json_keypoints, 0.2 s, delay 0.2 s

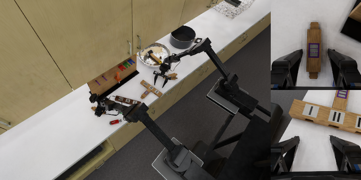R 418 -144 22, -20 68 -71, 96 29 0, 64. L 622 341 29, 50 19 -85, 34 -94 -1, 52. Camera 85 525 1132, 35 -39 -86, -75 -67 0
{"right": {"points": [442.0, -225.2, 107.4, 377.3, -156.5, 22.2, 458.1, -131.8, 22.5]}, "left": {"points": [562.1, 318.9, 130.6, 634.0, 307.1, 28.6, 609.4, 375.1, 29.0]}}

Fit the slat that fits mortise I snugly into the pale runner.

{"right": {"points": [442.1, -225.2, 107.4, 377.1, -156.5, 22.1, 458.6, -131.8, 22.4]}, "left": {"points": [567.6, 321.9, 122.5, 639.3, 310.1, 20.4, 615.1, 378.3, 21.1]}}
